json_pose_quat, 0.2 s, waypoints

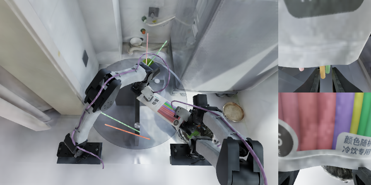R 142 -266 22, 9 11 -99, 81 -59 1, 70. L 337 2 22, 11 18 -98, -81 58 1, 14. Camera -97 2 859, 45 -1 -89, 1 -100 2
{"right": {"position": [0.142, -0.266, 0.022], "rotation": [0.029, -0.888, -0.454, -0.067], "gripper": 0.070}, "left": {"position": [0.337, 0.002, 0.022], "rotation": [0.089, -0.453, 0.886, 0.053], "gripper": 0.014}}

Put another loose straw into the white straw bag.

{"right": {"position": [0.142, -0.266, 0.021]}, "left": {"position": [0.346, 0.025, 0.045], "rotation": [0.103, -0.456, 0.883, 0.031], "gripper": 0.026}}
